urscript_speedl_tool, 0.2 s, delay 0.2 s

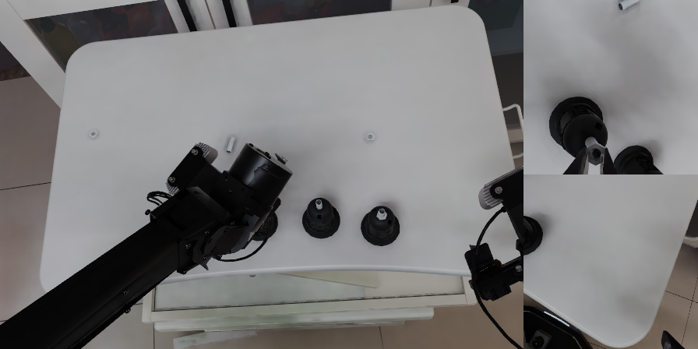R 200 734 231, -23 81 53, 92 0 40, 84. L -119 766 299, 1 88 48, 67 -36 65, 11. Camera 849, -12 90 41, 99 13 0

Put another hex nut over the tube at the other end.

speedl(in_tool([0.000, 0.000, 0.000, 0.00, 0.00, 0.00]), a=5) # right
rq_move(7) # right
speedl(in_tool([0.000, 0.000, 0.000, 0.01, -0.02, 0.72]), a=5) # left
rq_move(255) # left
